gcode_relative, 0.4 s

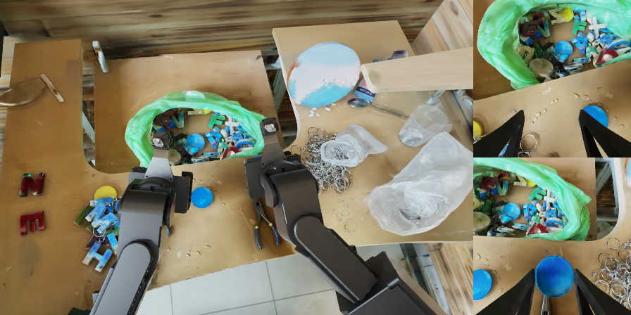R 540 -118 138, 61 7 -79, 14 -99 2, 43. L 525 69 132, 61 -12 -78, -18 -98 1, 59. Camera 272 20 750, 42 -13 -90, -10 -99 10

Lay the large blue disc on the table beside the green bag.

T1 G91 G1 X-29.1 Y30.6 Z-5.1 A0.1 B-0.3 C-0.2 S39.5
T2 G91 G1 X20.1 Y37.5 Z4.6 A-0.1 B-1.5 C7.0 S60.0
